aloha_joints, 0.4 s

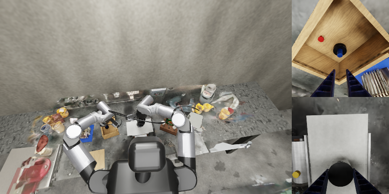R joints -114 -35 92 -69 59 -70 48, 429 25 127, -3 26 -96, 99 12 0, 44. L joints -103 68 -98 -87 -89 -75 -14, 467 312 93, 12 22 -97, -86 50 1, 22. Camera -106 -21 1155, 62 -2 -78, -5 -100 -1
[-1.801, 1.186, -1.714, -1.526, -1.551, -1.313, -0.249, 0.21, -1.992, -0.619, 1.607, -1.213, 1.038, -1.226, 0.845, 0.42]

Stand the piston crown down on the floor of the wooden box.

[-1.818, 1.183, -1.742, -1.525, -1.544, -1.299, -0.246, 0.21, -1.998, -0.620, 1.607, -1.211, 1.034, -1.235, 0.843, 0.00]
